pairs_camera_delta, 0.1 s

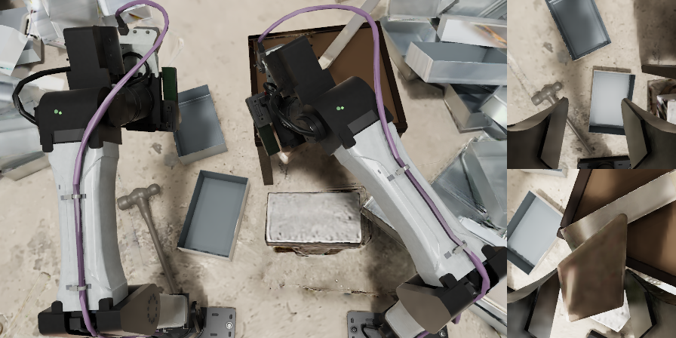R 59 -68 673, -23 -14 96, 90 -41 15, 68. L -167 -99 662, 16 -29 94, 99 8 -14, 58. Camera 884, -10 -41 -91

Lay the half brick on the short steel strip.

R: position x=+4 y=-42 z=-11 rotation rx=+8.2 ry=+1.2 rz=+3.5 grip=-41 | L: position x=+0 y=+0 z=+0 grip=-1
